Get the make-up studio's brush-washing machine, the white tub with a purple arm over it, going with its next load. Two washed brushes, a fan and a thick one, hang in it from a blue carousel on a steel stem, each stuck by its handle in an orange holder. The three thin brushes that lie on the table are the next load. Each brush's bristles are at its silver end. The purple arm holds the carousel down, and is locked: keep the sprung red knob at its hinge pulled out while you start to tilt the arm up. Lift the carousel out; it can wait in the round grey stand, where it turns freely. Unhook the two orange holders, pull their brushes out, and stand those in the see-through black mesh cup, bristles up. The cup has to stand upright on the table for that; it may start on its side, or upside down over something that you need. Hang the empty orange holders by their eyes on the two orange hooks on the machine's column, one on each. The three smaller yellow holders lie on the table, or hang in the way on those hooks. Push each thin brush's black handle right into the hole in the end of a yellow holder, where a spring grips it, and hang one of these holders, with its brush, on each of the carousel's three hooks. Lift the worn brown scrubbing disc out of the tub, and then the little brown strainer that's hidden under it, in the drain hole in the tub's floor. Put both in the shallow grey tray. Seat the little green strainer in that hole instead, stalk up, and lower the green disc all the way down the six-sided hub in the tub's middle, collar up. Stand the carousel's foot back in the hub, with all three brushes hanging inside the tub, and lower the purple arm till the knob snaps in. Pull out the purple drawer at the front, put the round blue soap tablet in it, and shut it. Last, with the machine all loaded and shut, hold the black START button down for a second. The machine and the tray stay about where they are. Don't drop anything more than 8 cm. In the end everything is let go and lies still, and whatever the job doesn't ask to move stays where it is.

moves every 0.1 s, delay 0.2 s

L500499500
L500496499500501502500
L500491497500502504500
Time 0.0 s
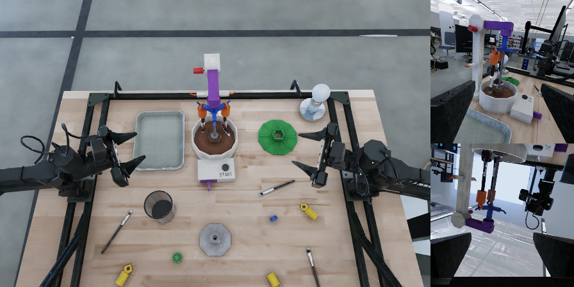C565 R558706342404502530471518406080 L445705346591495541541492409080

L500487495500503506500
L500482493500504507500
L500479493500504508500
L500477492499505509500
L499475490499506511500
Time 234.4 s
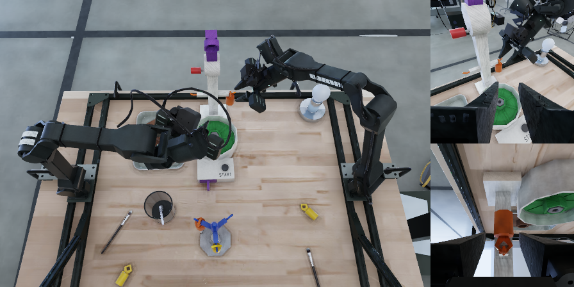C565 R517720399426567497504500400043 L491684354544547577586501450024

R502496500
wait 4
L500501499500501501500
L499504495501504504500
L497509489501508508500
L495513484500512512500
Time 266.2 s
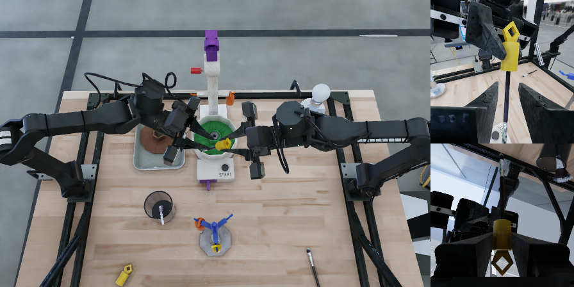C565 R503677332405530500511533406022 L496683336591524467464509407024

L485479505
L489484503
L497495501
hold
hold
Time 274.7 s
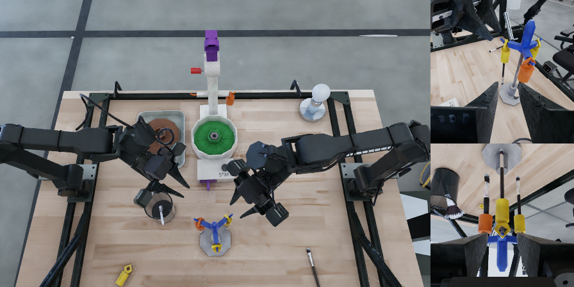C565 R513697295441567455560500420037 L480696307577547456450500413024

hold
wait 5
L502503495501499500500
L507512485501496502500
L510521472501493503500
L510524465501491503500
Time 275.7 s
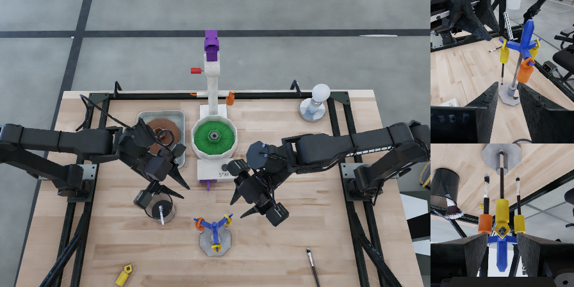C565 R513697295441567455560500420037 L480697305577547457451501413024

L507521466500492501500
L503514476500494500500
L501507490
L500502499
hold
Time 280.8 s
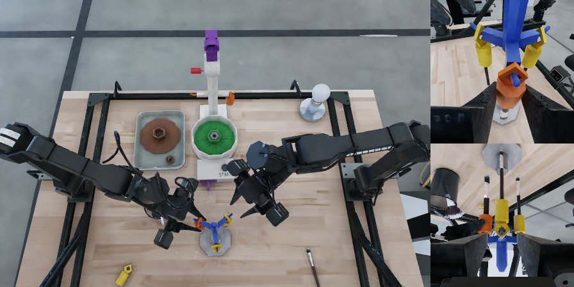C565 R513697295441567455560500420038 L491710288580550467461501408027

L491499504506500515490
L494499503504500510490
L495500502503500508490
L495498502503500507490
L493498502504500508490
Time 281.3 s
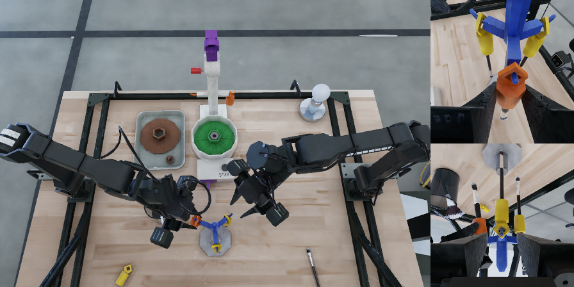C565 R513697295441567455560500420038 L487709290568568473463500407027

L494499503503500507490
L496499502502500505490
L497499501
L496499501
L496498501
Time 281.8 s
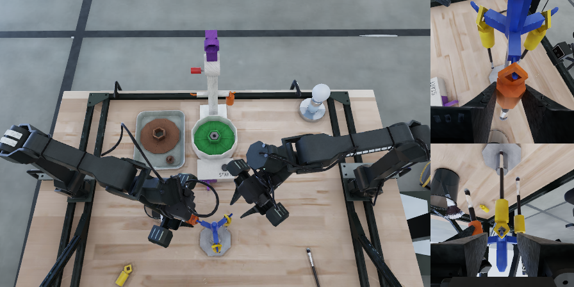C565 R513697295441567455560500420038 L484707291561576476463501407027

L496498502
L495498502
L495499502
L495499502
L496498502
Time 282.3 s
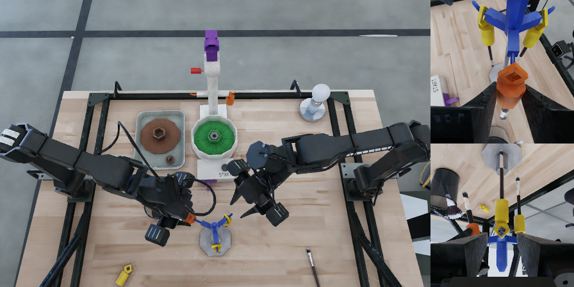C565 R513697295441567455560500420038 L483706292561576476463501407027

L496498502501500501490
L496498502
L496498501
L498500500
hold
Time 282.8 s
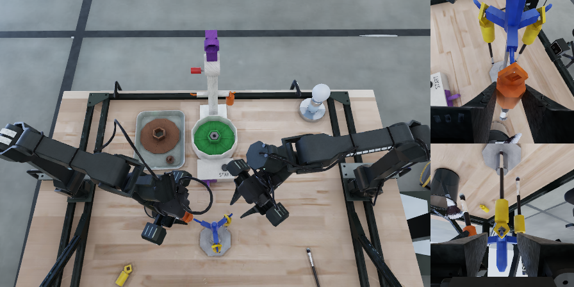C565 R513697295441567455560500420038 L481705292560577476463501407027

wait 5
R501500507496505495500
R502498515492510491500
R504498519490513488500
R504498519489513488500
R503498519489513489500
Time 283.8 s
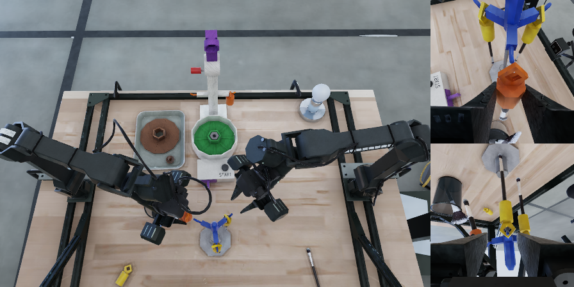C565 R513696299442568456553490416038 L480705292560577477463501407027

R503499519489513489500
R503498519489513489500
R504498518489513489500
R504499518489513489500
R503499517489514489500
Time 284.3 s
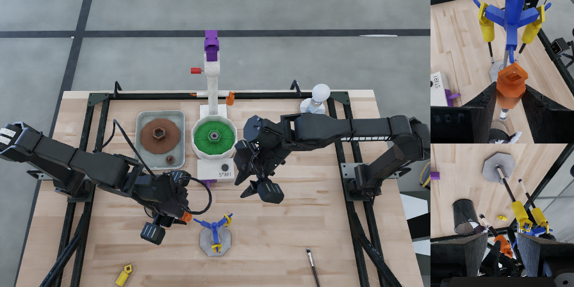C565 R515695308445571456528466410038 L480705292560577477463501407027

R503499517489514490500
R503499517489513490500
R504500516489513489500
R503500516489513489500
R503501515489514490500
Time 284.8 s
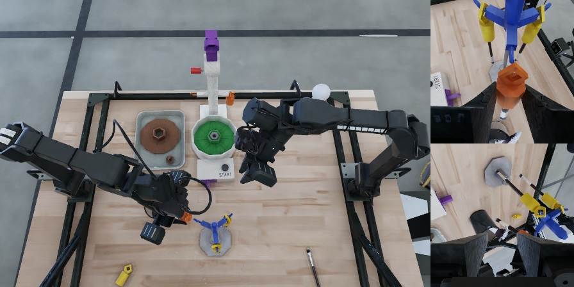C565 R517694317447573456499448415038 L480705292560577477463501407027

R503501515489513490500
R503501514488513490500
R503501514488513490500
R503501513488514489500
R503501513488513489500
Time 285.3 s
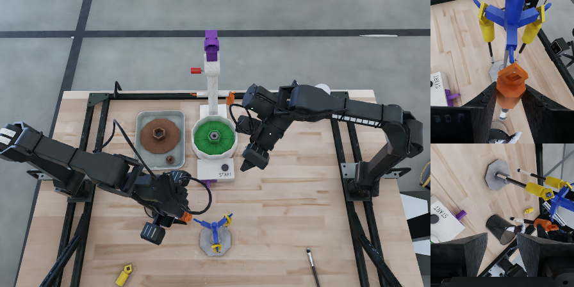C565 R518694325450573454470435430038 L480705292560577477463501407027

R503501512488513490500
R503502512488513490500
R503503512488513490500
R503502512488513490500
R503503512488513490500
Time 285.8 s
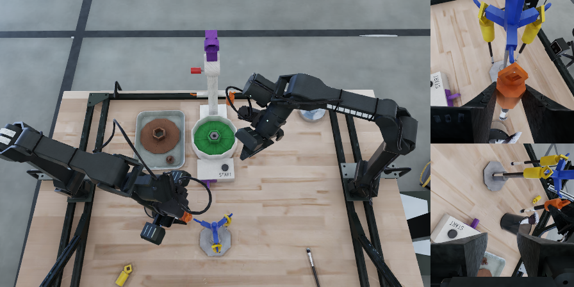C565 R520695331452572451444431454038 L480705292560577477463501407027

R503502512488513490500
R503503511488513490500
R503502511488513490500
R503502511487513490500
R503502511487512490500
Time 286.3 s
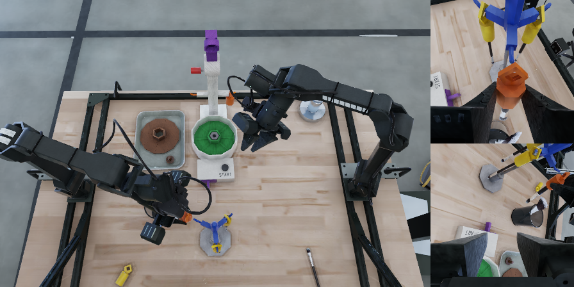C565 R521696337452571448425436482038 L480705292560577477463501407027

R502502507492507494500
R501502506494507495500
R501501506493507494500
R502502507492508494500
R501501504495505496500
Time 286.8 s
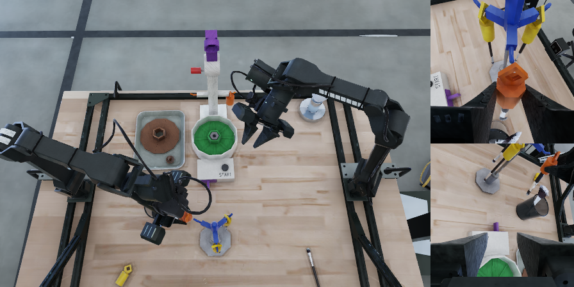C565 R523697341452568445416445505038 L480705292560577477463501407027

R501501503496504497500
R500500503496504497500
R501501505495505496500
R501501505494505496500
R501501505495505496500
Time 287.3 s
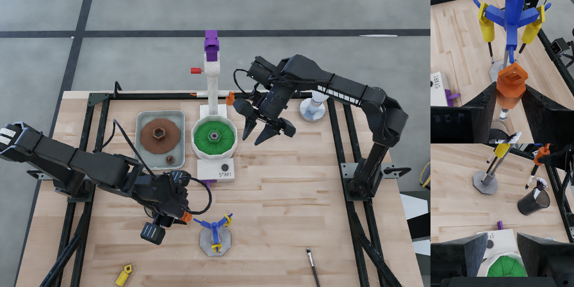C565 R523697344452567443414452517038 L480705292560577477463501407027

R501501502497503497500
hold
hold
hold
hold
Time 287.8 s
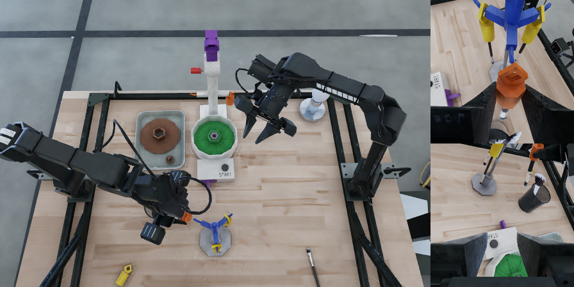C565 R524697345452566442413458525038 L480705292560577477463501407027

L502498508505501498490
L506491524516504491490
L509487537525505487490
L507489533522504489490
L503495516511502496490
L500499503
hold
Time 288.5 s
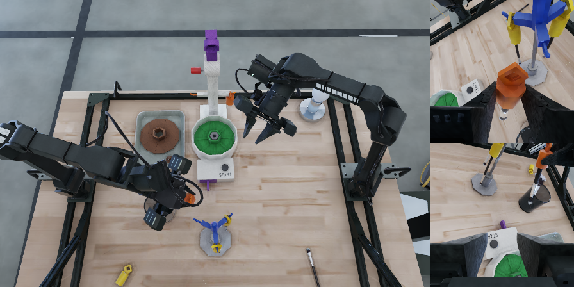C565 R524697345452566442413458525038 L483701305569572493459532414027

hold
hold
L505499502502500499490
L517493506507502497490
L534487513514504496490
L548483521520506495490
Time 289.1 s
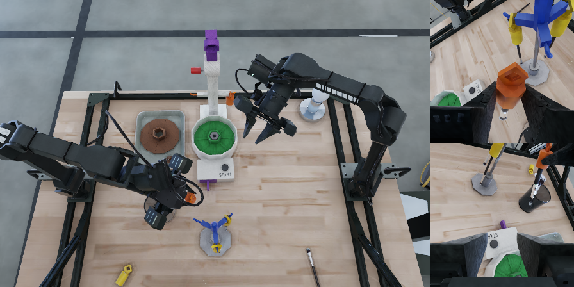C565 R524697345452566442413458525038 L485700305569572495459534415027

L556482526524507495490
L557485530526507496490
L555488532526506498490
L548492530523505499490
L536496526518504500490
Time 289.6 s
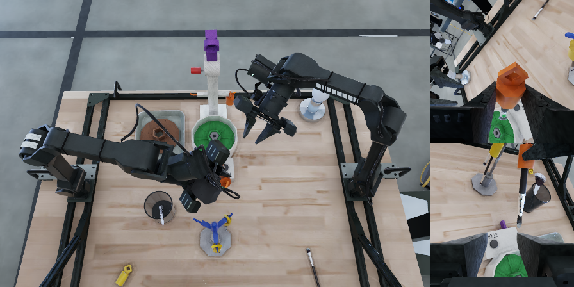C565 R524697345452566442413458525038 L509693317574566512453564439027

L522498516512503500490
L509499507505501500490
L502499501
hold
hold
